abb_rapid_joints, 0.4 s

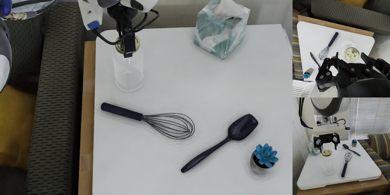R joints 19 44 5 -83 -3 126 46, 662 286 184, -2 0 -100, 38 92 0, 88. Camera 272 -341 1002, 34 46 -82, 81 -59 0
MoveAbsJ [19.0,44.1,5.5,-82.8,-3.5,125.9,46.3], vmax, fine, tool0;
g_MoveTo 87.8;

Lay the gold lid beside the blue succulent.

MoveAbsJ [19.7,47.8,5.1,-78.7,-4.1,126.5,46.8], vmax, fine, tool0;
